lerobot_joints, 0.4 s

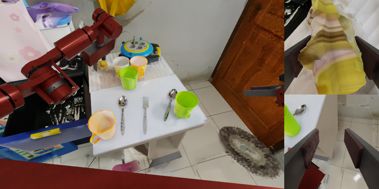R joints 153 -57 -81 -109 73 128 6, 457 -340 147, 54 46 -70, 56 -82 -10, 36. L joints -162 -105 134 -35 -13 98 -95, 685 293 43, 27 31 -91, 87 -49 9, 53. Torso joints 590. Base. Head 6 49. Camera 109 7 494, 65 6 -75, 9 -100 0
{"right_j1.pos": 153.0, "right_j2.pos": -56.7, "right_j3.pos": -81.0, "right_j4.pos": -109.1, "right_j5.pos": 73.1, "right_j6.pos": 127.9, "right_j7.pos": 6.2, "right_grip.pos": 38, "left_j1.pos": -161.5, "left_j2.pos": -104.6, "left_j3.pos": 133.6, "left_j4.pos": -35.3, "left_j5.pos": -13.2, "left_j6.pos": 97.8, "left_j7.pos": -94.9, "left_grip.pos": 57, "t1.pos": 589.6, "forward.pos": 0.0, "left.pos": 0.0, "turn_left.pos": 0.0, "pan.pos": 5.7, "tilt.pos": 48.6}

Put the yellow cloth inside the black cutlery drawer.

{"right_j1.pos": 153.0, "right_j2.pos": -56.7, "right_j3.pos": -81.0, "right_j4.pos": -109.1, "right_j5.pos": 73.1, "right_j6.pos": 127.9, "right_j7.pos": 6.2, "right_grip.pos": 39, "left_j1.pos": -160.4, "left_j2.pos": -102.3, "left_j3.pos": 133.1, "left_j4.pos": -46.5, "left_j5.pos": -13.4, "left_j6.pos": 106.8, "left_j7.pos": -95.7, "left_grip.pos": 14, "t1.pos": 589.6, "forward.pos": -0.1, "left.pos": 0.2, "turn_left.pos": 0.0, "pan.pos": 5.7, "tilt.pos": 48.5}
